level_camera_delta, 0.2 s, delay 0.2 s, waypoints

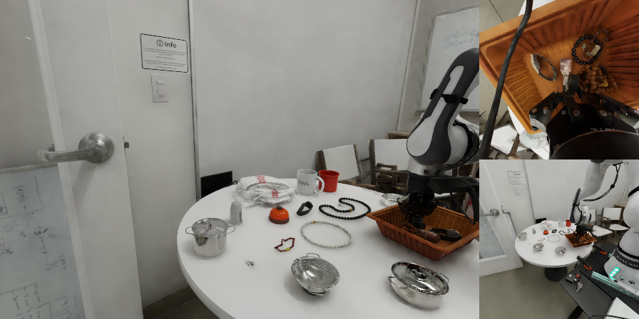R 536 372 671, -1 100 0, -99 -1 -16, 20. Camera 403, 0 25 97, 100 -1 0

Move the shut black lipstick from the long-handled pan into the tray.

R503501503500498499483
